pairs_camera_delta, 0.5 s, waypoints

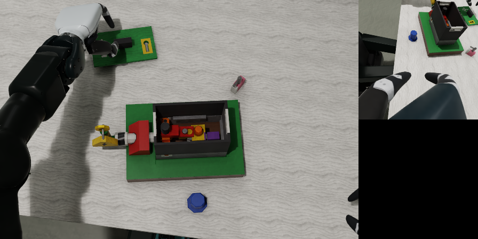R 276 144 776, -70 3 71, 13 -98 16, 20, tips -7 72 199, 0 111 196, -12 80 139, -35 88 135, -57 99 133. L -144 -185 1041, 50 22 84, -17 -92 34, 35, tips -16 78 183, -7 167 173, 5 111 123, 28 117 119, 51 127 115. Camera 1006, 0 -33 -94

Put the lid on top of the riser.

R: position x=+0 y=+0 z=+0 rotation rx=-0.1 ry=+0.0 rz=+0.0 grip=+7 thumb thumb_x=+0 thumb_y=+0 thumb_z=+0 index index_x=+0 index_y=-1 index_z=+0 | L: position x=+12 y=+13 z=+41 rotation rx=-0.4 ry=+0.5 rz=+0.0 grip=-4 thumb thumb_x=+0 thumb_y=+0 thumb_z=+0 index index_x=+0 index_y=+0 index_z=+0
